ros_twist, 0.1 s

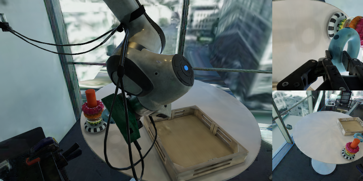R 442 -32 135, -4 68 -74, -7 73 68, 26. Camera 206 -425 495, 55 69 -48, 78 -63 -1

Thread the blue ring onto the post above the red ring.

twist: {linear: {x: -0.009, y: 0.035, z: 0.214}, angular: {x: 0.01, y: -0.01, z: 0.21}}
gripper: {position: 0.012}
